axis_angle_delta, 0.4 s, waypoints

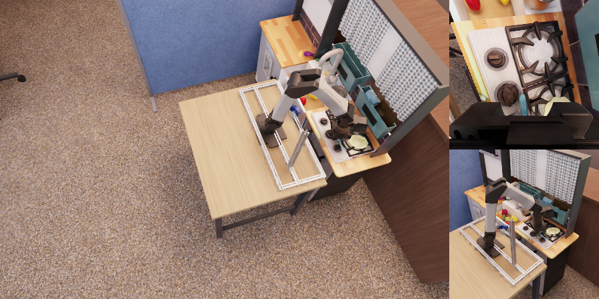R 297 -172 173, 32 21 -92, 92 -30 25, 31. Camera -442 -696 1454, 13 44 -89, 96 -29 0

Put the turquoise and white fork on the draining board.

position: -0.1 0.0 -0.2; rotation: -0.04 1.00 -0.03 0.6; gripper: 1.4
